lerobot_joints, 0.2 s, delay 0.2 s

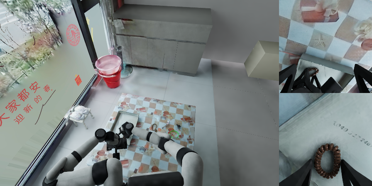R joints -36 -13 -59 -58 -53 20 -80, 460 143 16, -2 0 -100, 81 58 -2, 45. L joints -24 80 -32 -138 -36 -46 -77, 309 196 148, 2 4 -100, -2 100 4, 90. Camera -87 42 1148, 67 -3 -74, -9 -100 -3
{"right_j1.pos": -35.9, "right_j2.pos": -12.5, "right_j3.pos": -59.0, "right_j4.pos": -57.9, "right_j5.pos": -53.0, "right_j6.pos": 20.4, "right_j7.pos": -79.6, "right_grip.pos": 50, "left_j1.pos": -24.2, "left_j2.pos": 79.9, "left_j3.pos": -31.6, "left_j4.pos": -137.7, "left_j5.pos": -35.9, "left_j6.pos": -46.3, "left_j7.pos": -77.0, "left_grip.pos": 100}

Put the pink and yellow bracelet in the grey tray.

{"right_j1.pos": -37.1, "right_j2.pos": -11.6, "right_j3.pos": -59.5, "right_j4.pos": -60.7, "right_j5.pos": -52.0, "right_j6.pos": 21.4, "right_j7.pos": -80.3, "right_grip.pos": 52, "left_j1.pos": -24.2, "left_j2.pos": 79.9, "left_j3.pos": -31.6, "left_j4.pos": -137.7, "left_j5.pos": -35.9, "left_j6.pos": -46.3, "left_j7.pos": -77.0, "left_grip.pos": 99}
